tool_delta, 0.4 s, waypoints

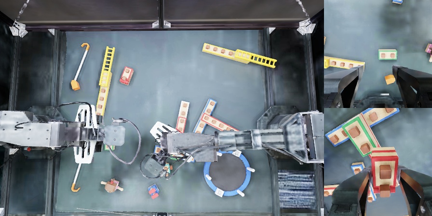R 34 740 -23, 3 100 1, -78 2 62, 31. L -189 649 -3, 17 99 0, -1 1 -100, 43. Camera 853, -1 99 11, 100 1 0

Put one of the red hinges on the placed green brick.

R520475494498502463469 L500500500500500500501
